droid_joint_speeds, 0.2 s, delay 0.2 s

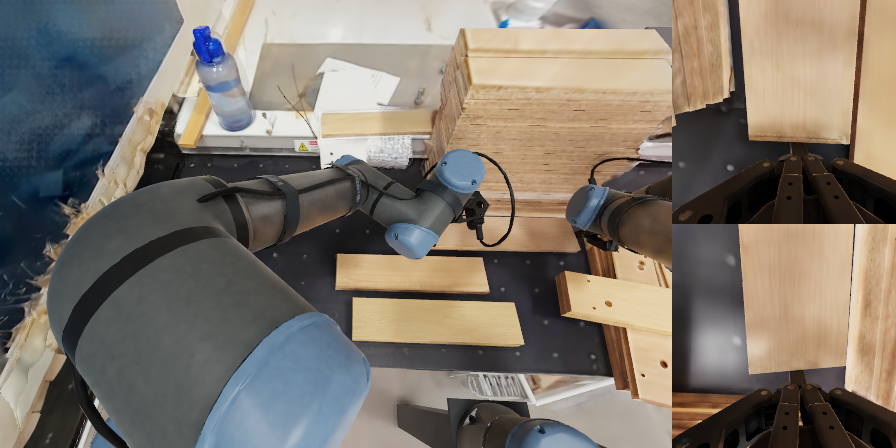R joints -110 -106 -120 -37 95 -111, 456 -582 49, 16 4 -99, 99 1 16, 0. L joints -127 -120 -98 -43 94 51, 452 -189 46, 16 -4 -99, -99 -2 -15, 0. Camera 78 4 742, 48 4 -87, 5 -100 -1

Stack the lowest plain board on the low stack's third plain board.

[0.09, 0.11, -0.13, 0.04, -0.01, 0.08, 1.00, 0.05, 0.12, -0.17, 0.06, -0.01, 0.05, 1.00]
